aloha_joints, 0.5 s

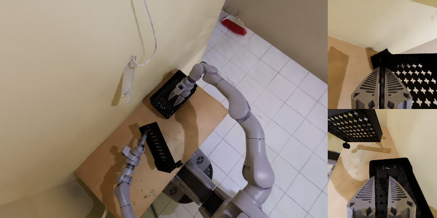R joints 21 -50 -126 -42 60 19 75, 586 -310 190, 8 57 -82, 99 -12 1, 48. L joints 39 44 51 -76 -96 33 -28, 577 -22 158, 38 -89 -25, -33 -38 86, 18. Camera 400 -34 1366, 16 -16 -97, -72 -69 -1
[0.678, 0.761, 0.894, -1.329, -1.677, 0.579, -0.490, 0.15, 0.361, -0.872, -2.207, -0.725, 1.048, 0.327, 1.302, 0.40]

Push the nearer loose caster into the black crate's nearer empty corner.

[1.043, 0.809, 0.661, -1.578, -1.981, 0.427, -0.151, 0.00, 0.390, -0.851, -2.300, -0.716, 1.115, 0.352, 1.294, 0.41]
